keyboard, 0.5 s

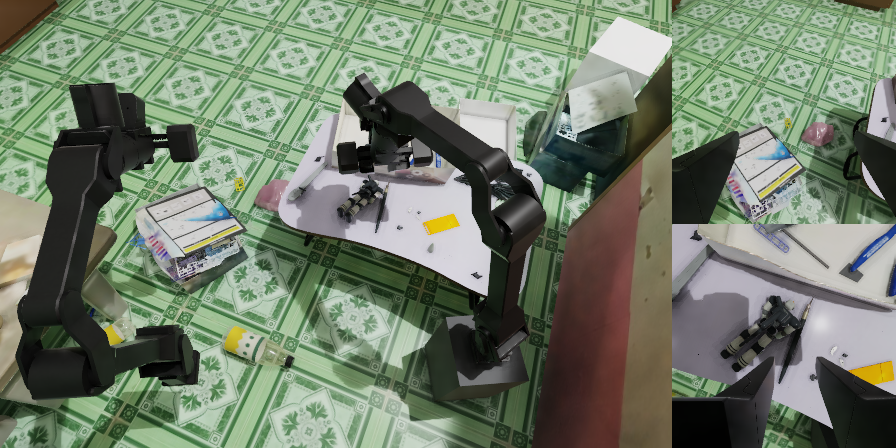R 91 720 542, 2 97 23, 100 -4 9, 30. L -336 584 512, -3 64 77, 100 -1 4, 86. Camera 873, -1 87 49, 100 1 0

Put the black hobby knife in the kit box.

R> d3 r8 s24 i1 e13 j1 x1
